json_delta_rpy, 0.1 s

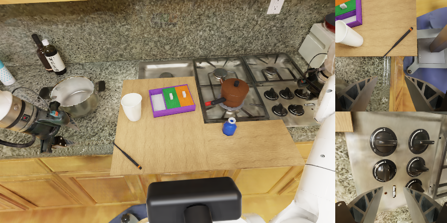R 553 -561 112, 31 -14 -94, 95 1 31, 34. L 340 314 208, 24 -34 -91, -97 -4 -24, 43. Camera -21 27 722, 65 -1 -76, -4 -100 -3

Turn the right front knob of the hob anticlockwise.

{"done": true}
